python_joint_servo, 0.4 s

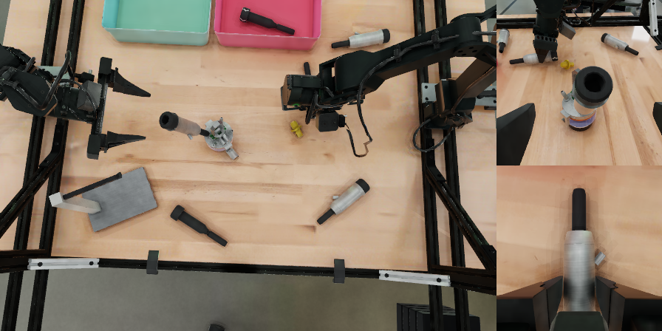R joints 4 98 51 -36 16 -96, 35 -161 19, 28 12 -95, 16 -98 -7, 30. L joints -35 42 24 -8 -32 -14, -83 191 190, -2 -93 -38, -100 2 0, 79. Camera -309 -16 884, 20 0 -98, 4 -100 0
right.servo_j([0.072, 1.713, 0.886, -0.623, 0.283, -1.673])
right.gripper.move(0.030)
left.servo_j([-0.609, 0.726, 0.418, -0.134, -0.559, -0.238])
left.gripper.move(0.079)

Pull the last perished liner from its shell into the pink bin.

right.servo_j([0.072, 1.670, 0.924, -0.699, 0.283, -1.674])
right.gripper.move(0.000)
